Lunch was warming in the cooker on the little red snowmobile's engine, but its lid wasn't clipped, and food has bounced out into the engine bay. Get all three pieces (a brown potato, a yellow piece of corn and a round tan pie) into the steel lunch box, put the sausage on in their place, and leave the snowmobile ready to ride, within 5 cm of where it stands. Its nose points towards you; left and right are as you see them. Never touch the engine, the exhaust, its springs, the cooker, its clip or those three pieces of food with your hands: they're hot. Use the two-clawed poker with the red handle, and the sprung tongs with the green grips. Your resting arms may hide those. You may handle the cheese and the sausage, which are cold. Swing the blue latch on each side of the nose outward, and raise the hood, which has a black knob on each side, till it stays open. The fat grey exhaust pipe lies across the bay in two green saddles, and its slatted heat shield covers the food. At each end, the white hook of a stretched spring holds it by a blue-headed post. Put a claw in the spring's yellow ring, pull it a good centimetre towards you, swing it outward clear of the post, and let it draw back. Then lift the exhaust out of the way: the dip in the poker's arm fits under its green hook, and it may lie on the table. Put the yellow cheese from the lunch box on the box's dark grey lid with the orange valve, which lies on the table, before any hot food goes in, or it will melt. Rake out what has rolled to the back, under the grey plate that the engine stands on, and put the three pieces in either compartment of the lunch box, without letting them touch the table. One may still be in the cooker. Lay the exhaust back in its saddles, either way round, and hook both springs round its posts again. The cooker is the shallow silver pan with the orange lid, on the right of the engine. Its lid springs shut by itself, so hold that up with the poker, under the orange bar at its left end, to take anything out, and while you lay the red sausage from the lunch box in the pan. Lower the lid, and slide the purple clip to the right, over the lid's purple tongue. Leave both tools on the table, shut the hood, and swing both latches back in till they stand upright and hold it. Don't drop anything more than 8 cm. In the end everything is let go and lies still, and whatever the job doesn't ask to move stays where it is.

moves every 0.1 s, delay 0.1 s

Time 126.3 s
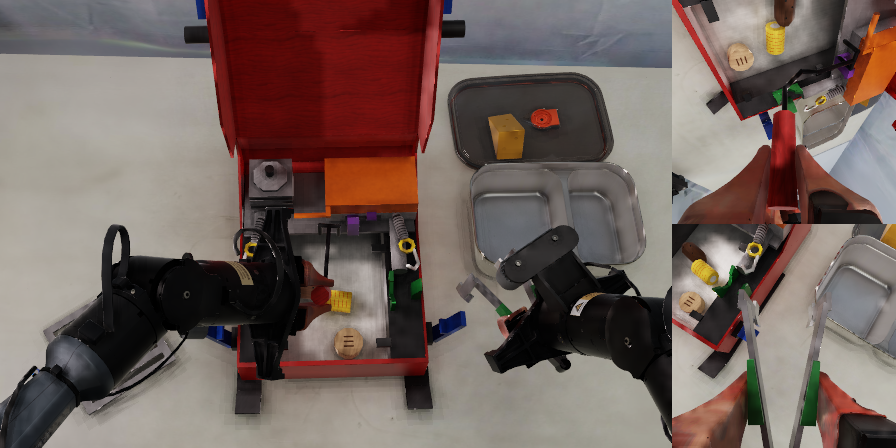C564 R549712324476588541585499552044 L498704327559575530505459591018

L500503504
L500503504
L506500504
L513497504502499500490
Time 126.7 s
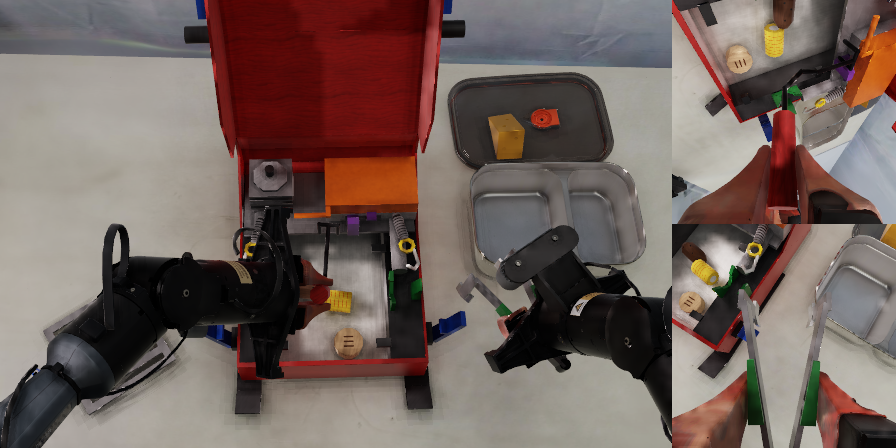C564 R549712324476588541585499552044 L498704328559575530505459591018

L517496505
L518496505
L516498506
L516498506
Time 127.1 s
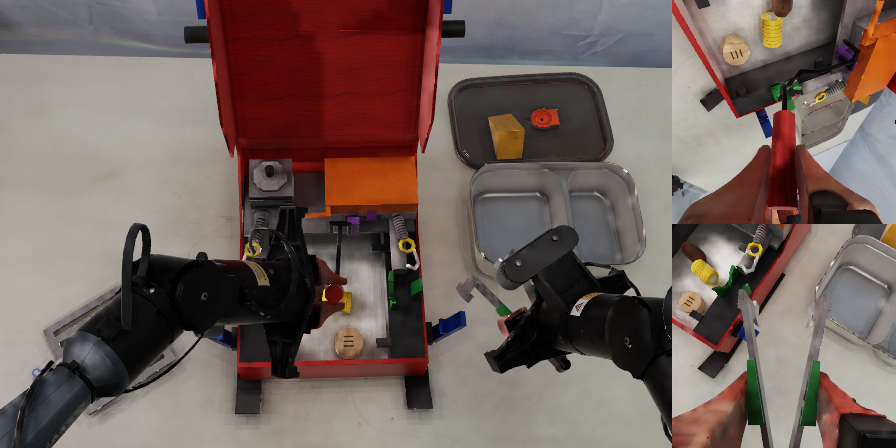C564 R549712324476588541585499552044 L502704328559575531505459591018

L516498506
L517498505
L512498505
L507498505
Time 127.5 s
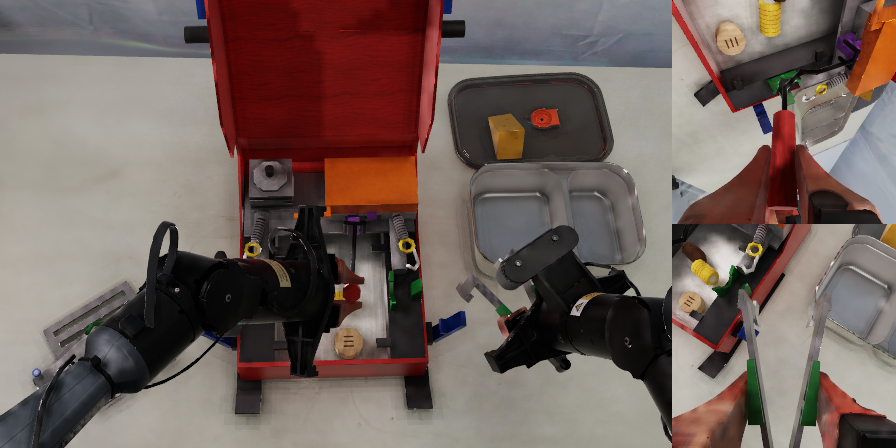C564 R549712324476588541585499552044 L506704328558575531505459591018

L504498504
L504498504
L492496500501500499490
L483494498
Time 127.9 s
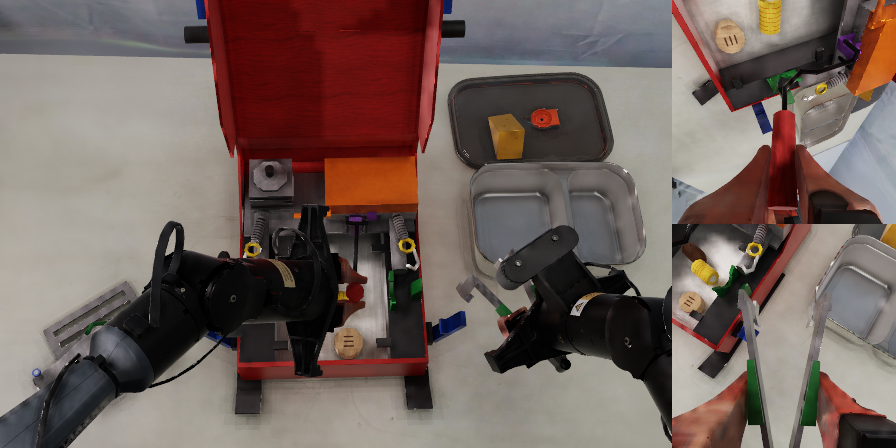C564 R549712324476588541585499552044 L507704328558575531504459591018

L483495496
L486486496
L489479496502500500490
L490477493
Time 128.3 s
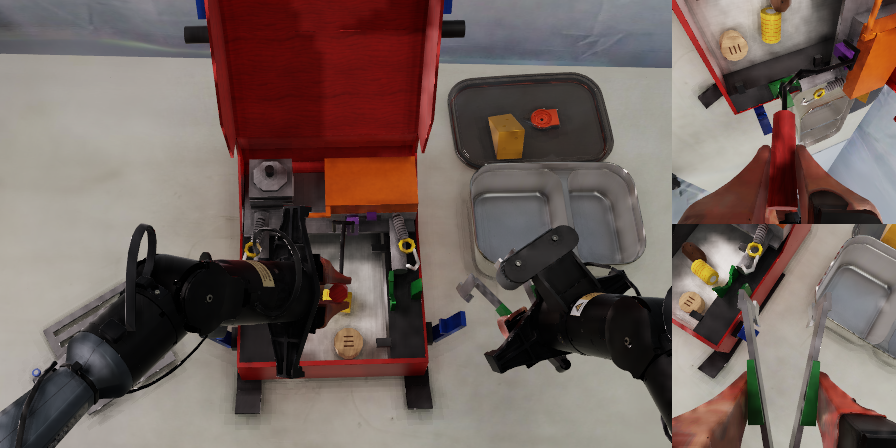C564 R549712324476588541585499552044 L502702328559575531504458591018

L491477493
L493484496
L496489499
L500495500
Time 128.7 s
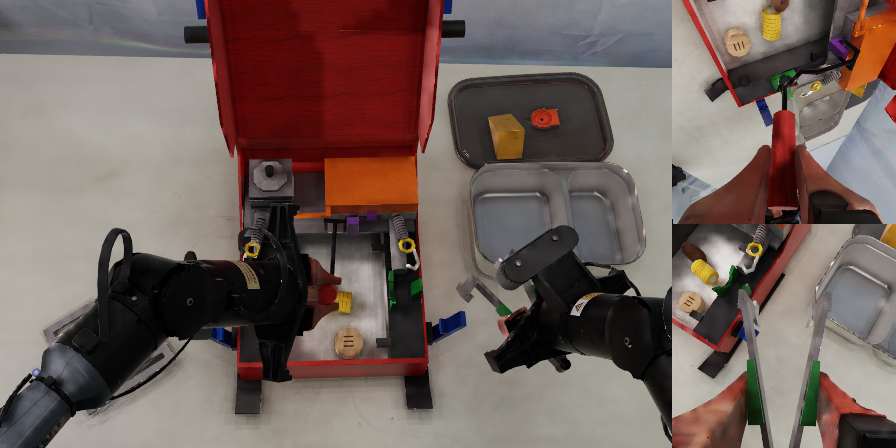C564 R549712324476588541585499552044 L500697325559574532505458591018

L502497500
L502497501
L502497501
L501497501
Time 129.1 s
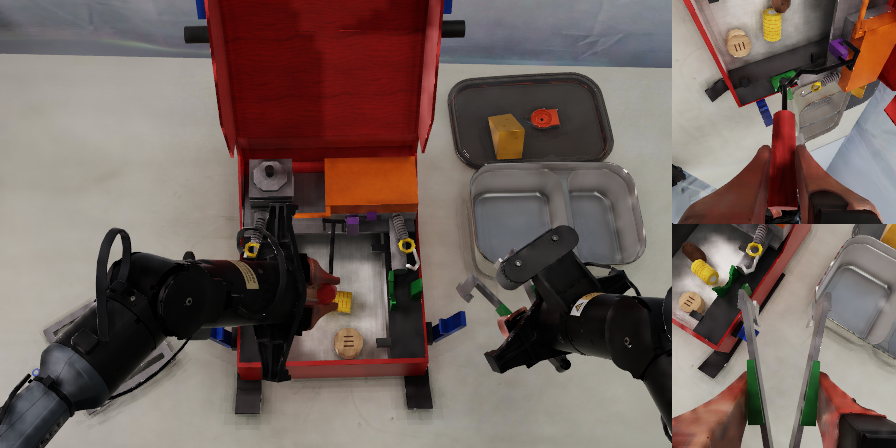C564 R549712324476588541585499552044 L500697325559575531504458591018

L502497501
L501496502
L501497502
L501497502
L501496502
L501497502
L501497502
L501497501
L501496502
L501497502
L499504504501500500490
L496512506500500500490
L496516507
L496517509
L497516510
L497516510
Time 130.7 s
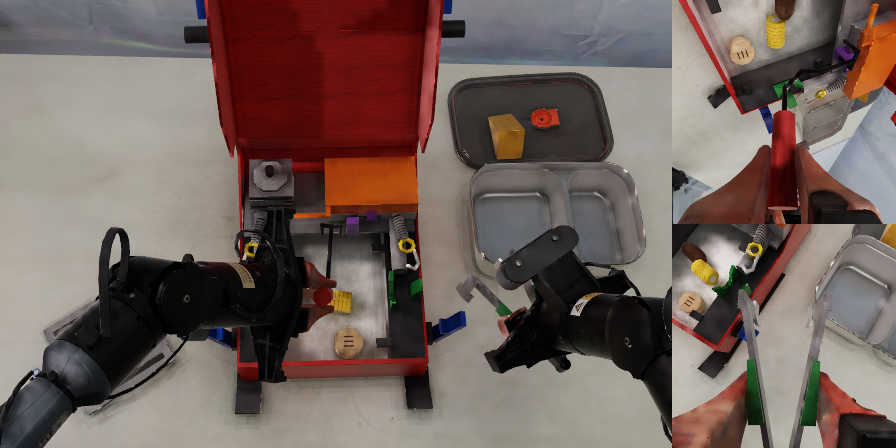C564 R549712324476588541585499552044 L498701326559575530505459591018

L498511508
L499506506
L499503504
L499502504
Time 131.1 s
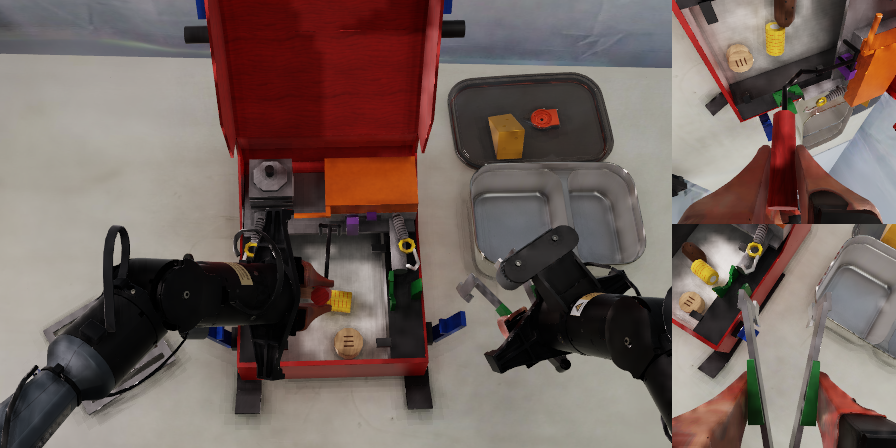C564 R549712324476588541585499552044 L498704328559575530505459591018

L506500504
L514497505502499501490
L518496505
L519496505
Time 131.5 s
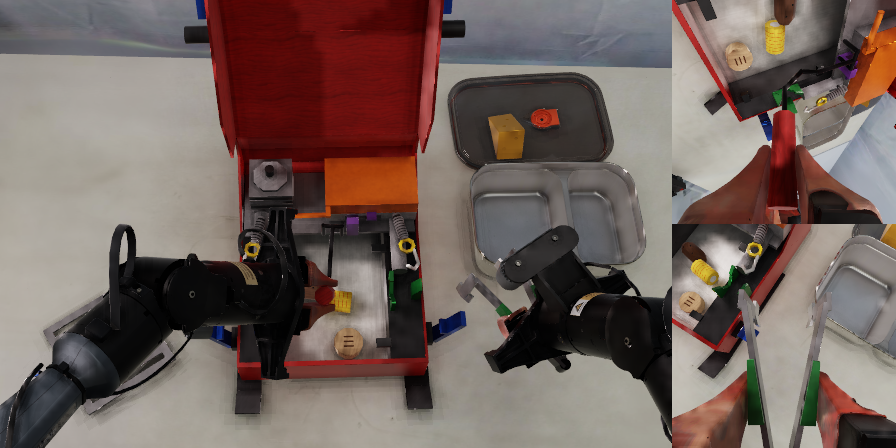C564 R549712324476588541585499552044 L500704328559575530505459591018

L517497506
L517498506
L518498505
L518498505
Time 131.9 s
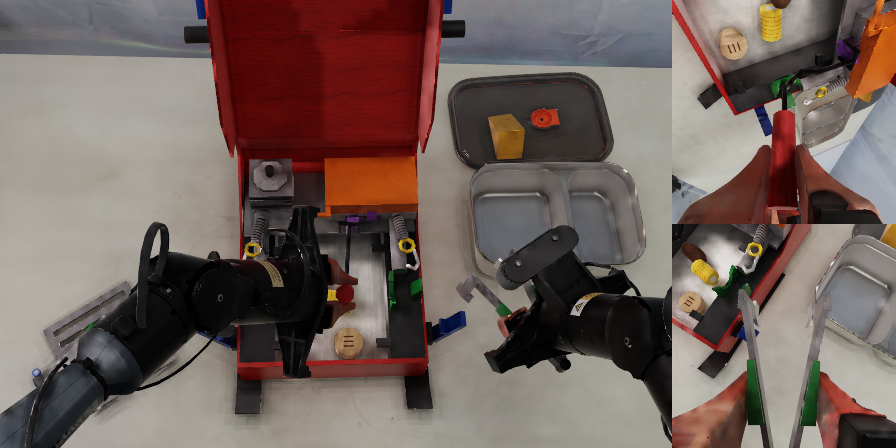C564 R549712324476588541585499552044 L505704328558575531505459591018

L513498505
L508498505
L505498504
L504498504
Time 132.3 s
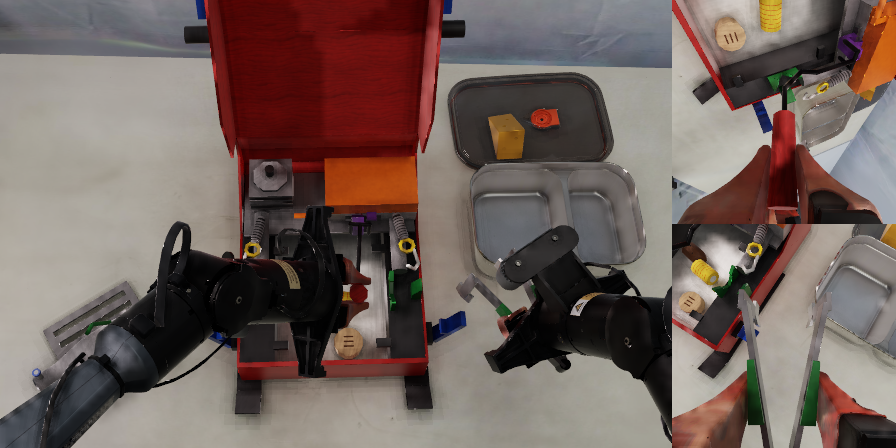C564 R549712324476588541585499552044 L508704328558576531505459591018

L492497501502500499490
L482496499501500499490
L481496498
L484485497
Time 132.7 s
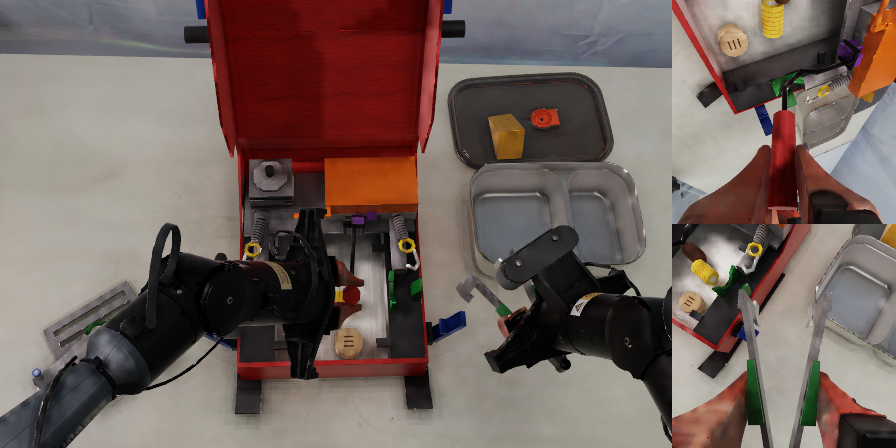C564 R549712324476588541585499552044 L505704328558575531505459591018

L488477495502500499490
L489475493
L490477493
L493484496
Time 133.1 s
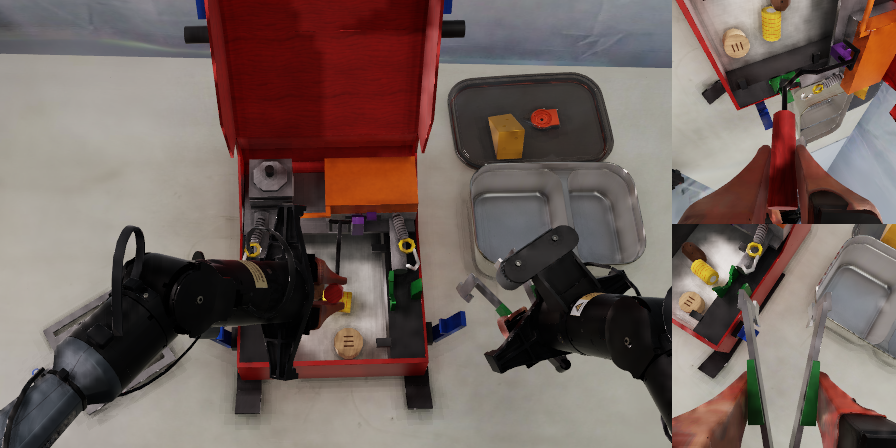C564 R549712324476588541585499552044 L501699326559574531505458591018

L496490498
L500495500
L503497500
L503497500
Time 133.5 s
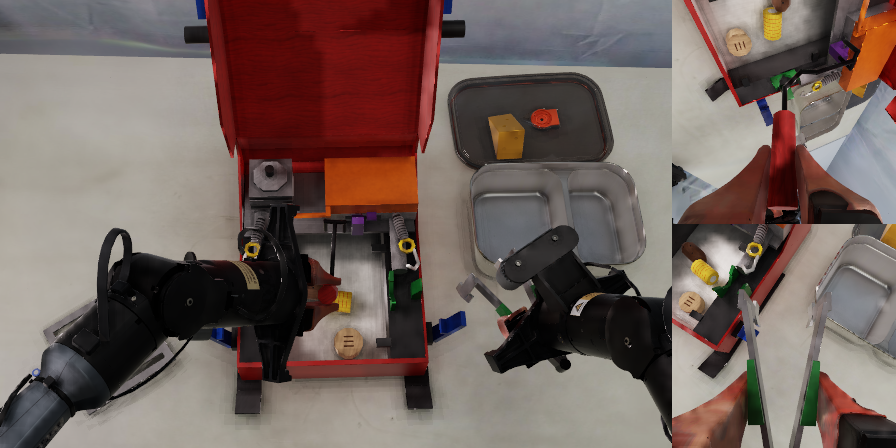C564 R549712324476588541585499552044 L500697325559575531505458591018

L502496501
L501496501
L501496502
L501496502
L501496502
L501496502
L501496502
L501496502
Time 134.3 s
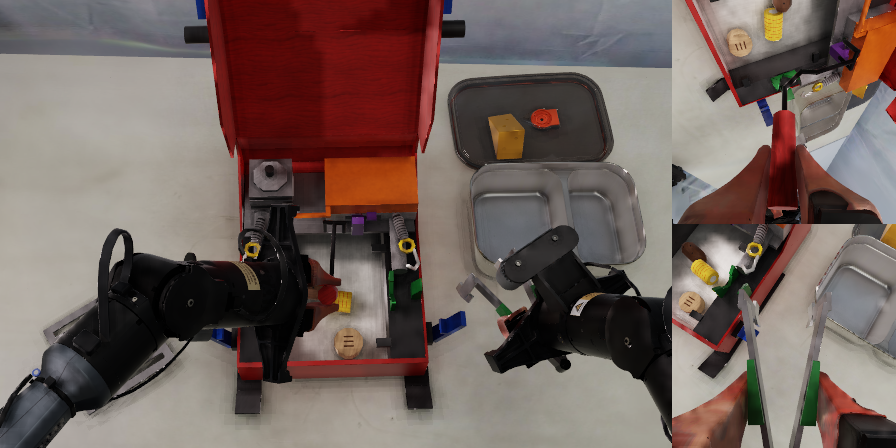C564 R549712324476588541585499552044 L500697325559575531504458591018

L501497501
L501497501
L501498501
L501498501
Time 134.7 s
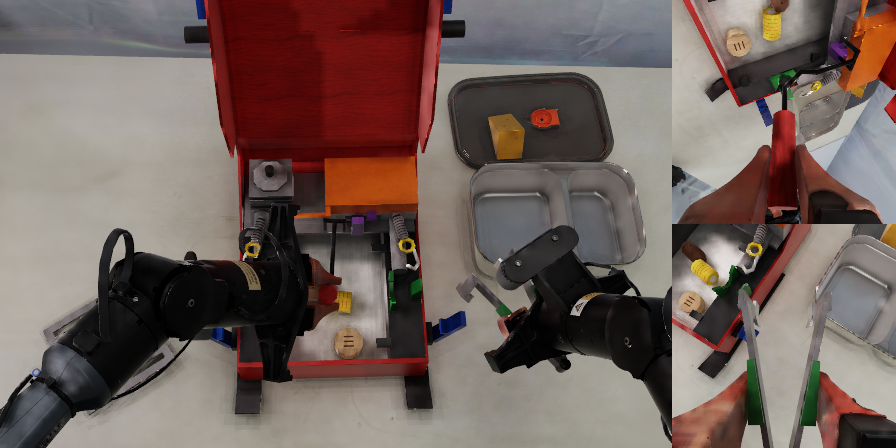C564 R549712324476588541585499552044 L500697325559575532504458591018

hold
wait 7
L501508502499498500490
L502515504499496501490
L502517504498496502490
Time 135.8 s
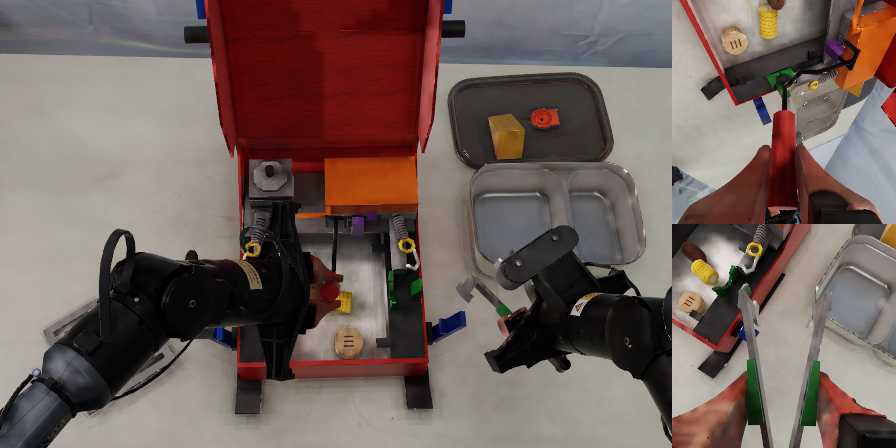C564 R549712324476588541585499552044 L501696326559573534502456590018

L502521505497496502490
L502522505497496502490
L501519504498497501490
L500518503498498501490
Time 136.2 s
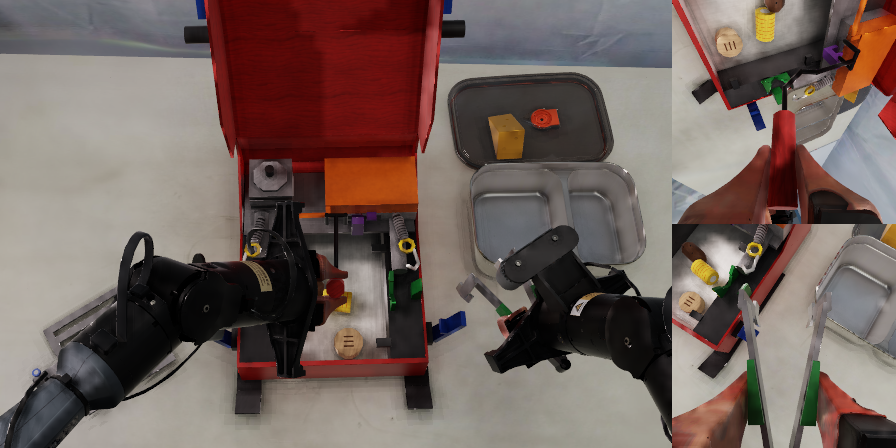C564 R549712324476588541585499552044 L502700328557574536499457590018

L498517503
L498517503497499501490
L499515502
L499513501
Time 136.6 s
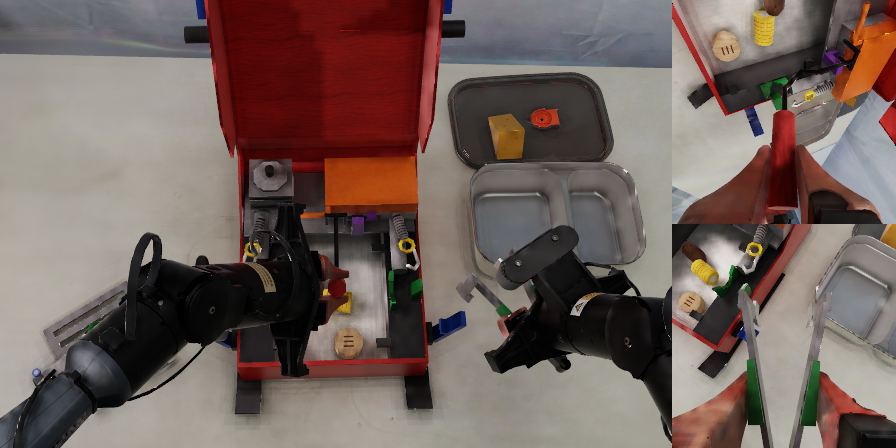C564 R549712324476588541585499552044 L502702329557574537498456590018

L500508500498500500490
L501504499499501500490
L500504499
L499505499
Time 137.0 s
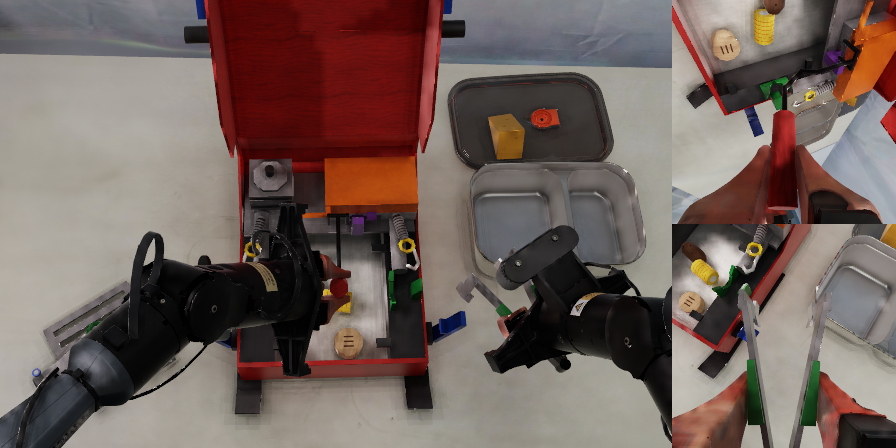C564 R549712324476588541585499552044 L502702329557573537498456590018

L499505499
L499505499
L499505499
L499505499
L499505500
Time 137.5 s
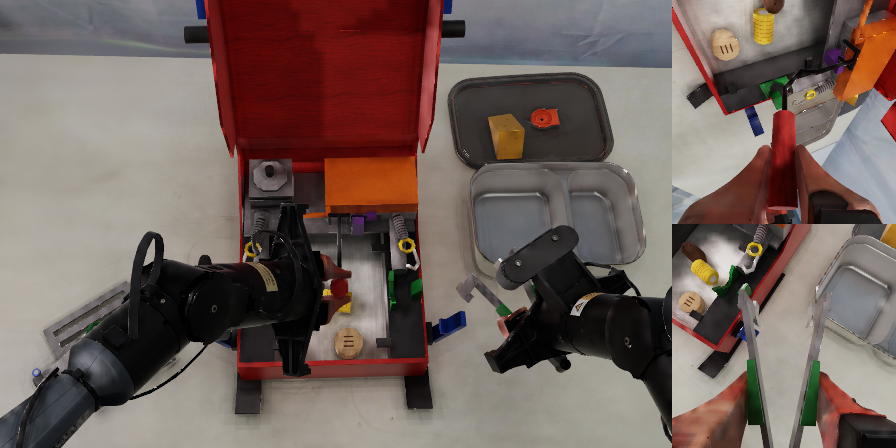C564 R549712324476588541585499552044 L503702329557573537499456590018

L499505500
L499505500
L499505500
L499505499
L499505499
L499504499
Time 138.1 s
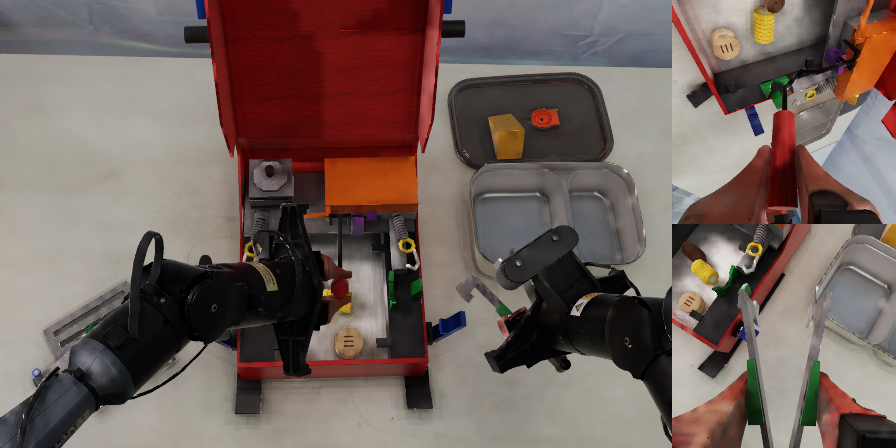C564 R549712324476588541585499552044 L503702329558573536499456590018

L499503500
L499503500
L499503500
L499502499
L499502499
L499502499
L499502500
L499502500
hold
hold
L500502499
L500502499
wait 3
L505501501
L511502503500500501490
L514500503
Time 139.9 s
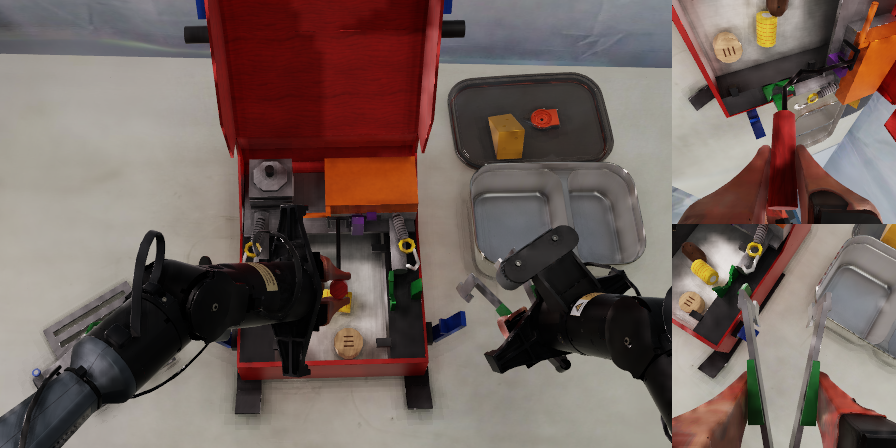C564 R549712324476588541585499552044 L503704329557574535499458591018

L516496503
L516494503
L517494503
L513494503
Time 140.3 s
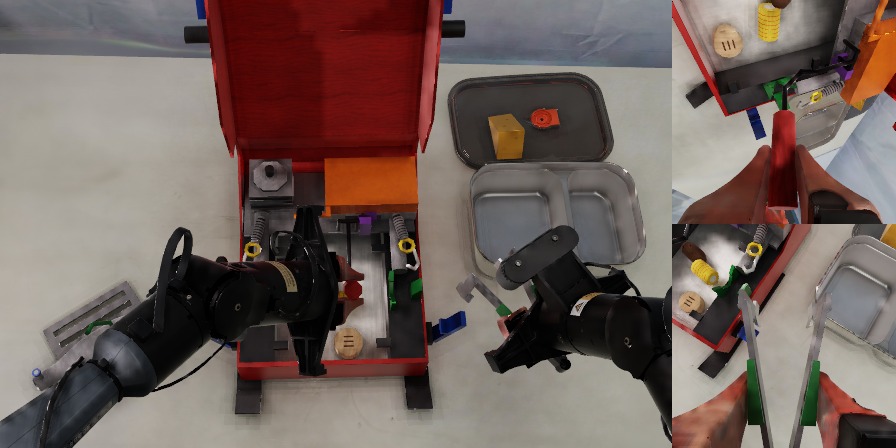C564 R549712324476588541585499552044 L507705330556575535499459591018

L508494503
L505494503
L504494502
L494492497
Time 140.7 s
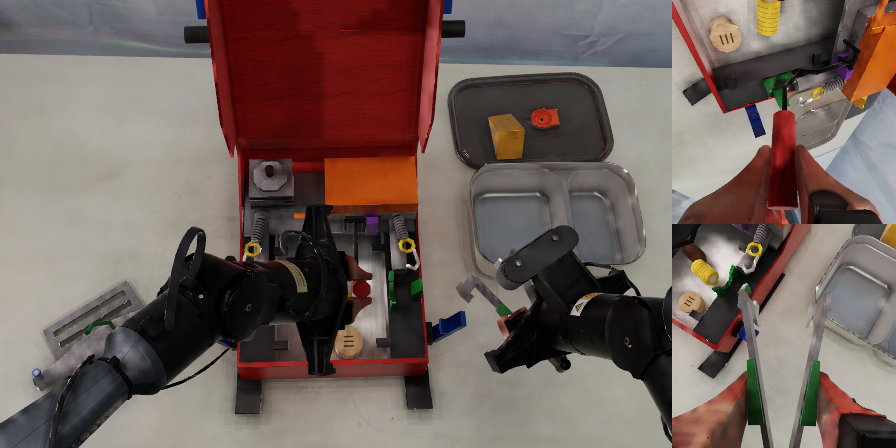C564 R549712324476588541585499552044 L508705330555576535499459591018

L485490493501500499490
L484490492
L485485492
L487482491501500501490
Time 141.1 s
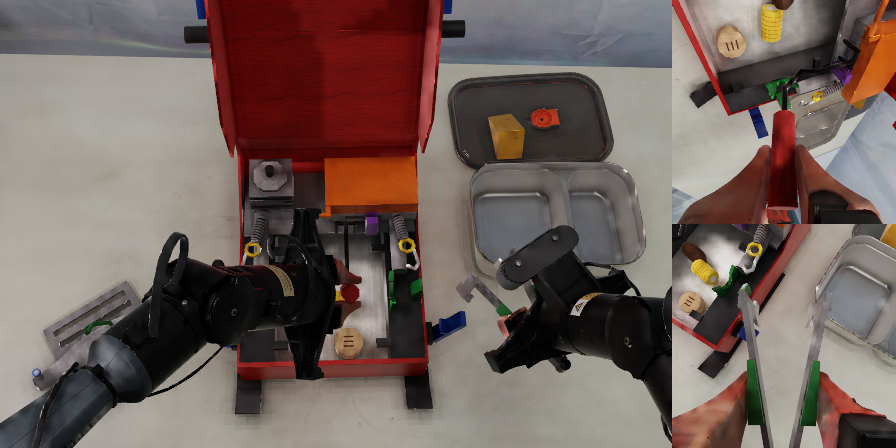C564 R549712324476588541585499552044 L505704328556575535498459591018

L489477491501500500490
L491474492
L494478496
L497483498
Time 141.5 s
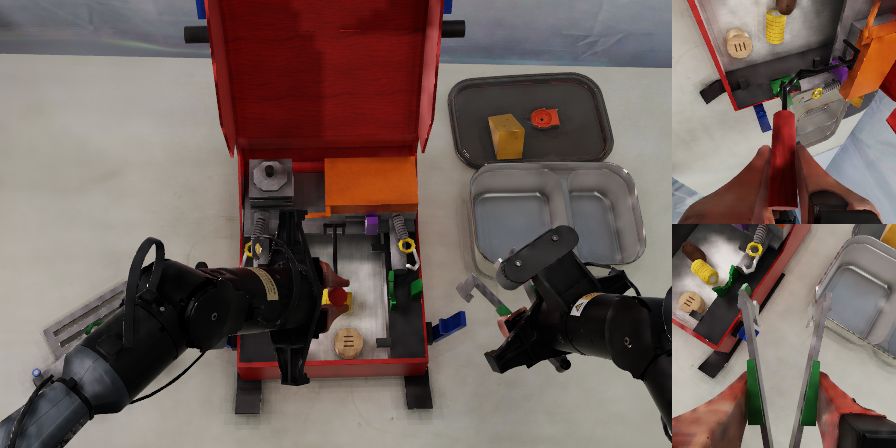C564 R549712324476588541585499552044 L502699326555576535499459591018

L500490499502500499490
L502494499502501499490
L502494499503501499490
L501493500
L501493500
L501493500
L501493500
L501493500
L501493500
L501493500
L501494500
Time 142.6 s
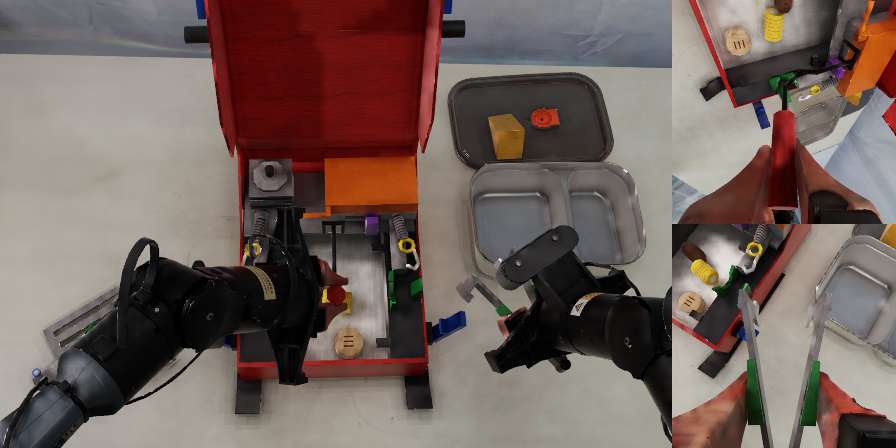C564 R549712324476588541585499552044 L502698326556575535498459591018

L500495500
L500498500
hold
hold
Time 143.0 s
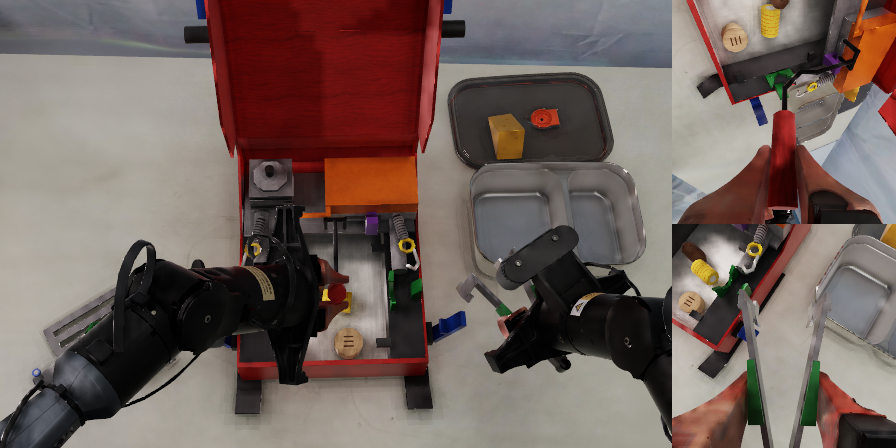C564 R549712324476588541585499552044 L502697326556574536498457590018

hold
R485500498500500499500 L485500497500497500490
R471500495499500497500 L470501494499493501490
R460500494499500497500 L459502493499491501490
R469497498 L467501496499492501490
R469496497501501498500 L466503495498491501490
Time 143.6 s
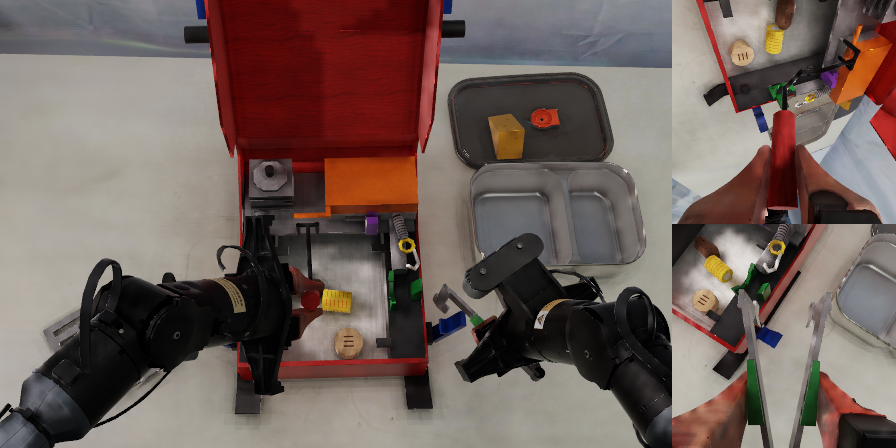C564 R541714321478590538585498553044 L494697324554574539494457590018

R466497494500501497500 L463503493498490501490
R460498492500501496500 L456504491497489501490
R472497494500502497500 L467504493497492501490
R471498494499502496500 L468506492497493501490
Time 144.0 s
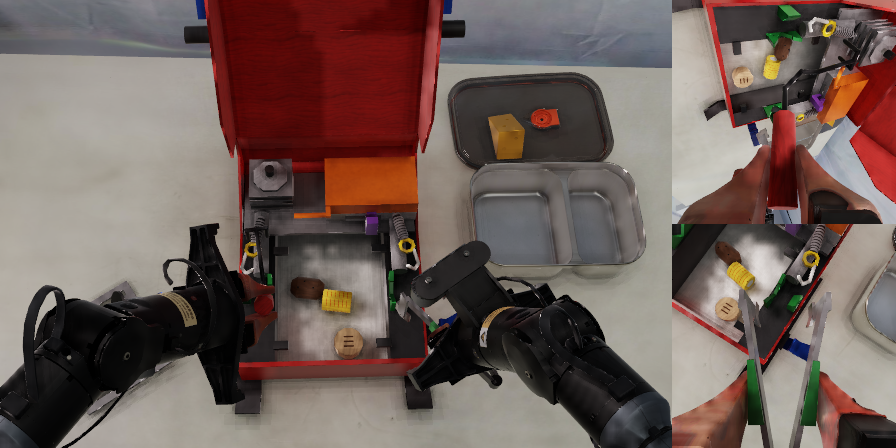C564 R530714319482591538585495553044 L482697322550574545484457589018

R467498493499501496500 L466508491498492500490
R460498491499501496500 L461509489498491500490
R461501491498501495500 L460511488497491499490
R464505493497502493500 L459513489497491499490
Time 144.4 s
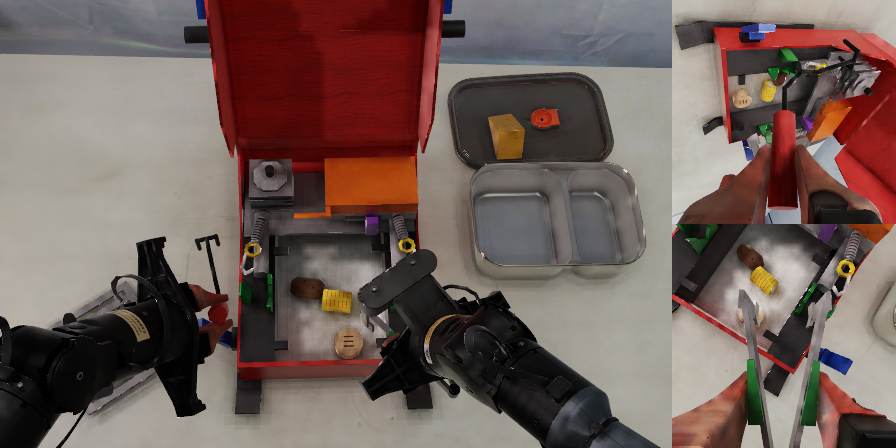C564 R519715317486592536585492553044 L471698320545574550476456587018

R467508494497502492500 L461514489497491499490
R477511497497502491500 L462516489497491499490
R487512499496502491500 L462518489498491499490
R493512501496502492500 L464519489498492499490
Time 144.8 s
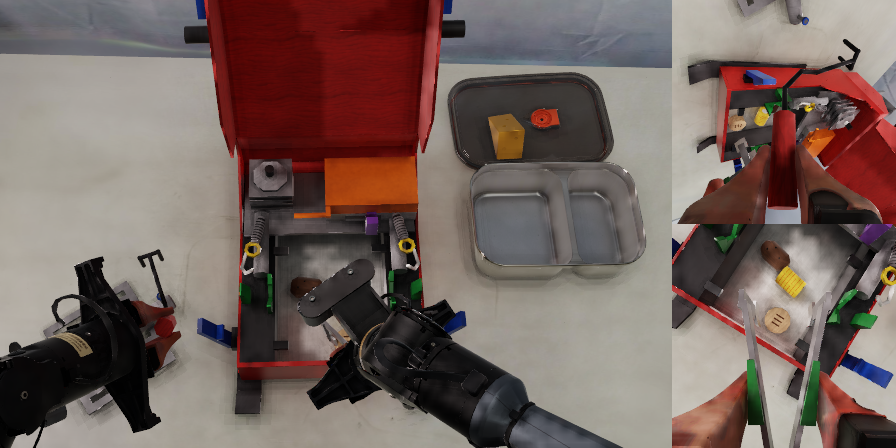C564 R509719315495595531584487553044 L457702318539574554466457584018

R496510501497502493500 L465521489498492499490
R497507501498501495500 L466521489498492499490
R497505501498501495500 L468521490498492498490
R497501501499501497500 L472519491498494498490
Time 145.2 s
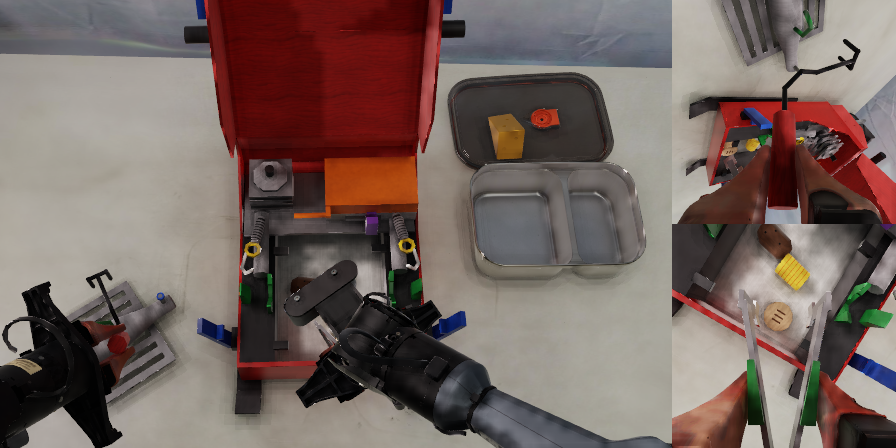C564 R508724315502596527584484552044 L444709316533574558457457579018

R498498500 L478517493498495497490
R499497500 L484514494498496497490
R499496500 L488512495497497497490
R499496500 L493510495497498497490
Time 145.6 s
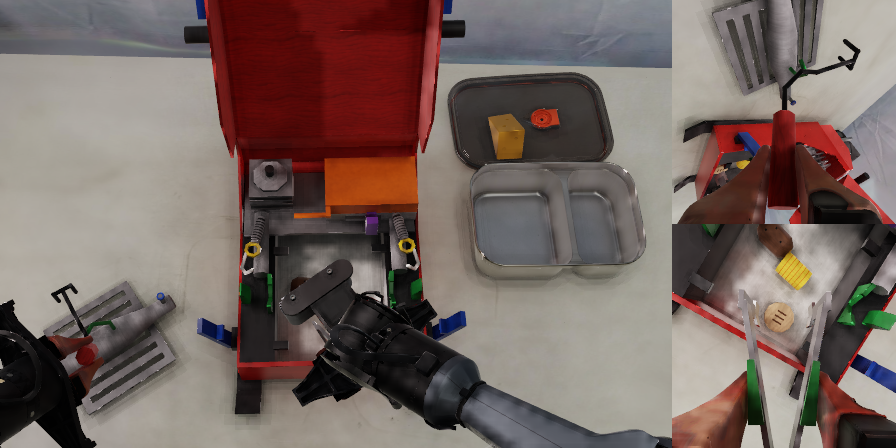C564 R507725316503596526584483551044 L435713315528574561452456576018

R499496500 L494509496497499497490
R500496500 L496508496497499497490
R500496501 L496508496497499496490
R500496501 L497508496497499496490
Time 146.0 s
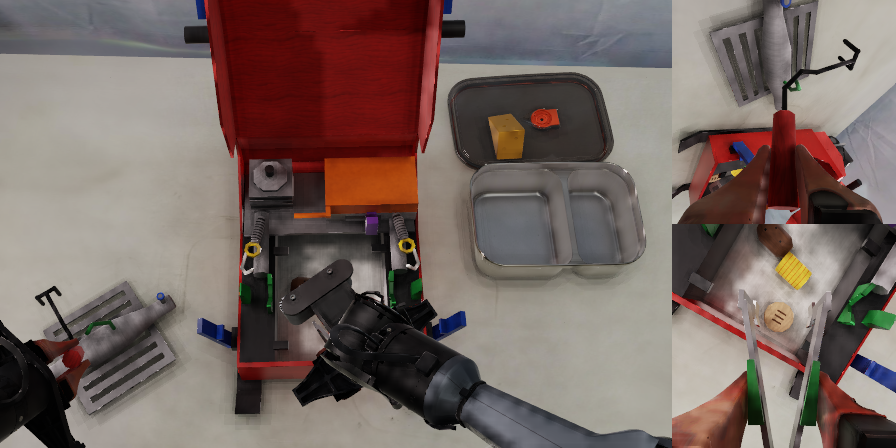C564 R508725316504597526584483551044 L432714314526574563450455574018

R500496501 L500507497497499496490
R500496501 L503505498498500496490
R499496501 L503502500499500497490
R499496500 L501499502500500498490
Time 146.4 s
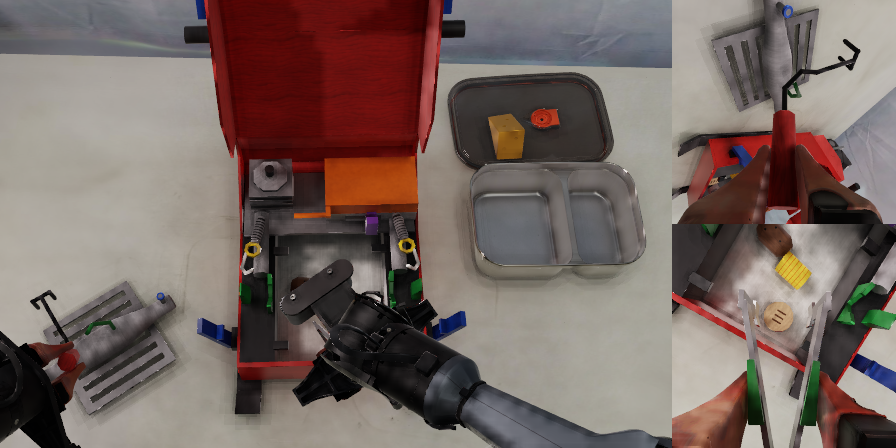C564 R508725316504597526584483551044 L431715314526574563449455574018

R499496500 L501499502
R499496500 L502500501
R499496500 L502500501
R499496501 L502500501
R499496501 L502500501
R500496501 L502500501
R500497500
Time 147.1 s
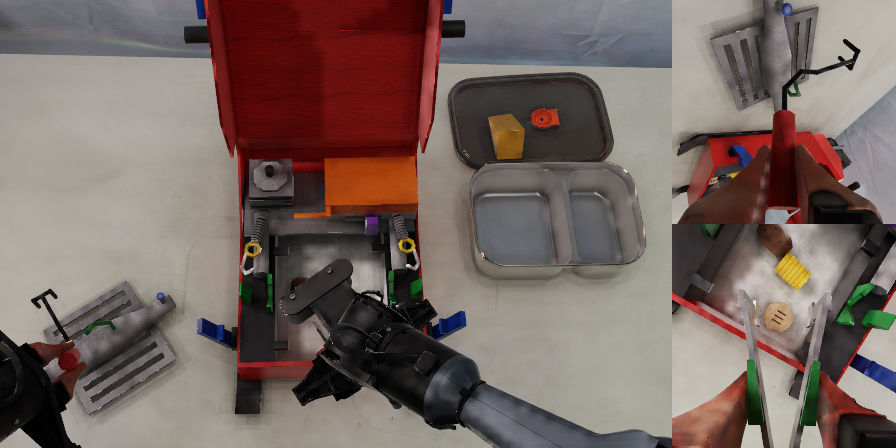C564 R507725316504596526584483551044 L431715314526573563449455573018

R499497500
R499497500
R500497500
R500497500
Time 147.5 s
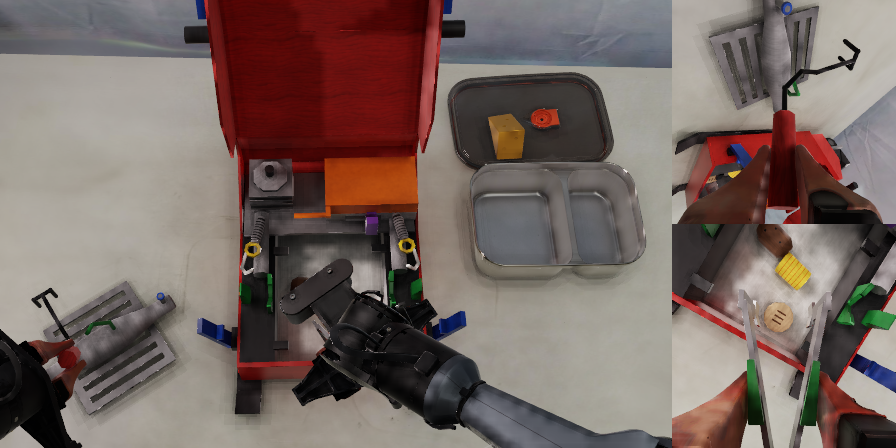C564 R507725316504596526584483551044 L431715314526573563448456573018

R500497500
R500497500
R500497500
R500499498502500501500
R500502495503500502500
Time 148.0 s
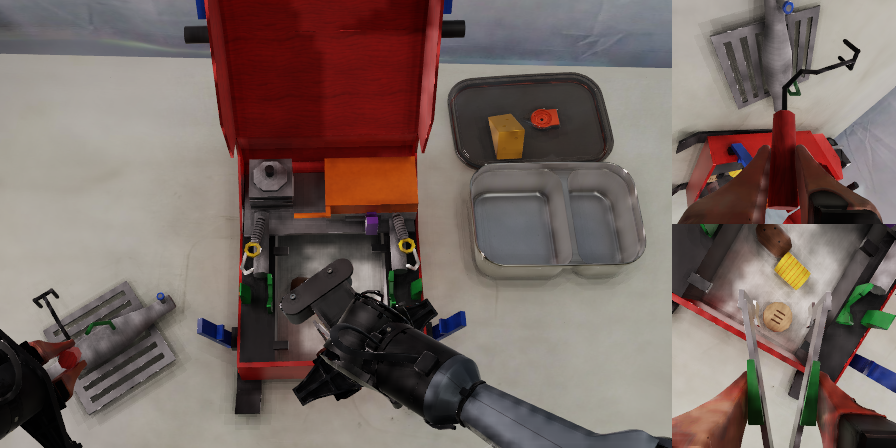C564 R508725316504596526584483551044 L431715314527573563448456573018

R500516495502500501500
R500529496500499500500
R500530499
R500528499
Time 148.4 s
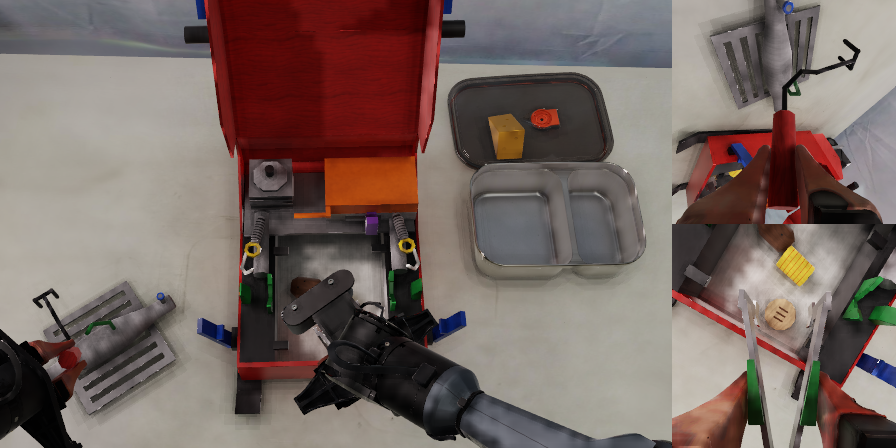C564 R508729315504596528584482551044 L431715314527573563448456573018

R500518499
R500510499
R501506499
R501505499
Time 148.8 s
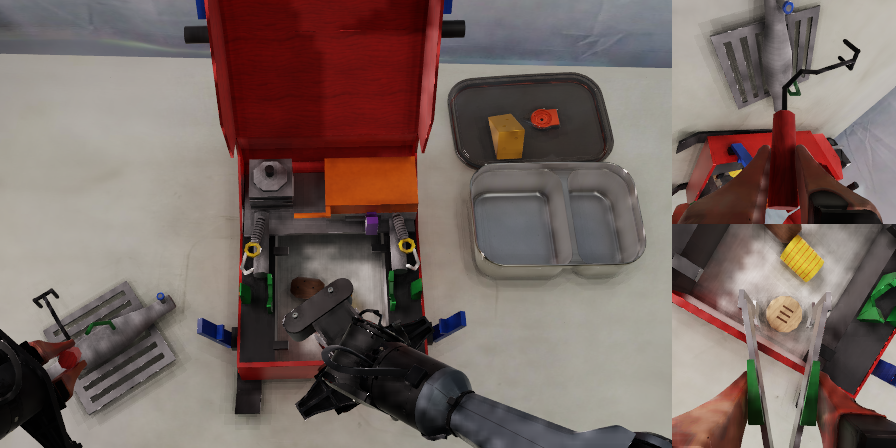C564 R508734315504596527584482551044 L431715314527573563448456573018

R501504499
R501503499
R501503499500500500494
R501503499500500500494
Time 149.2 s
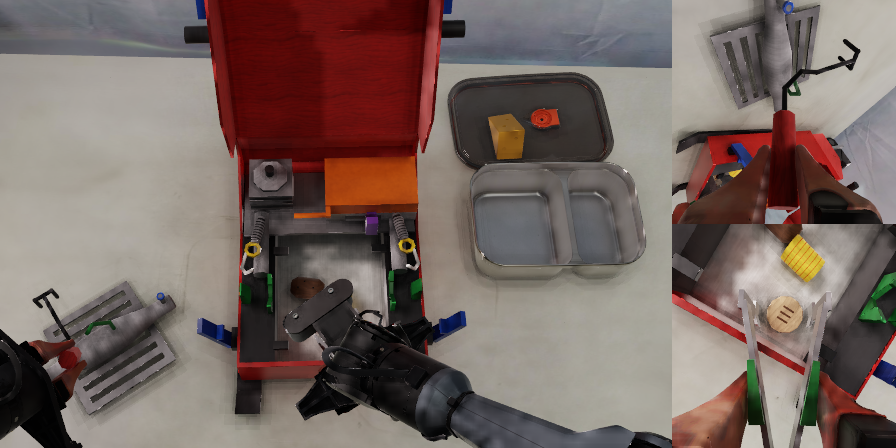C564 R508734315503596528584482551043 L431715314527573563448456573018

R501503499500500500489
R501503499500500500489
R501503499499500500489
R501502499499500500489
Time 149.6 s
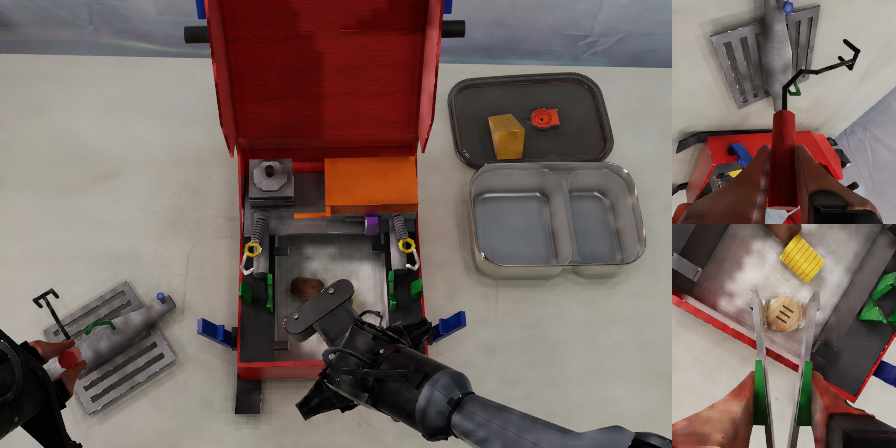C564 R508734315503596528584482551035 L431715314527573563448456573018

R501502498499500500494
R500502498499500500494
R500489499499500501494
R500475500499501502505
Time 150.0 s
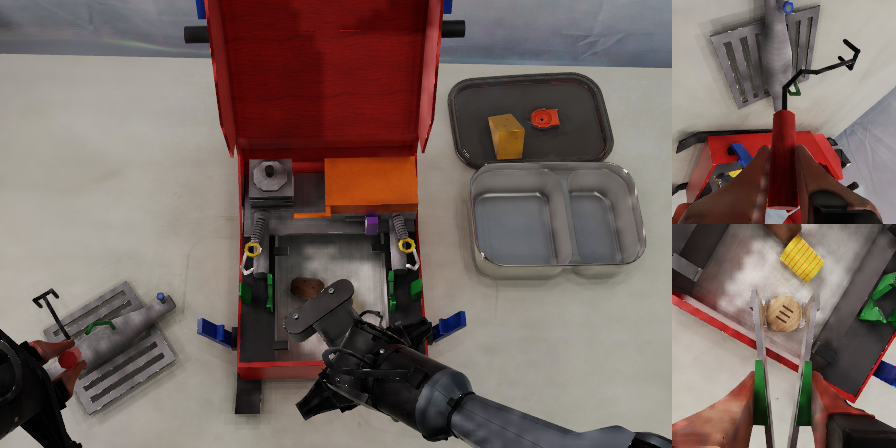C564 R508734315503596528584482551035 L431715314527573563448456573018

R501462499501500504500
R502453499502500506500
R504457498505499509500
R505464497506499511500
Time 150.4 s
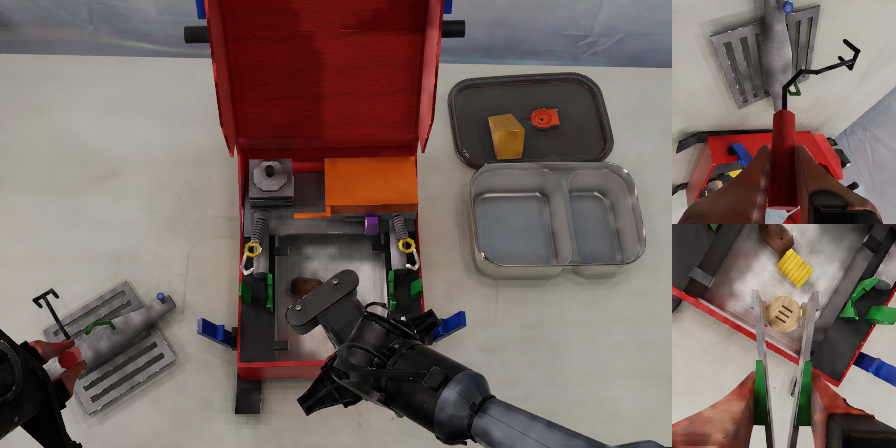C564 R508724314500595530584484551035 L431715314527573563448456573018

R505474497506499511500
R505481498504499509500
R502489499502499506500
R500493500501499504500
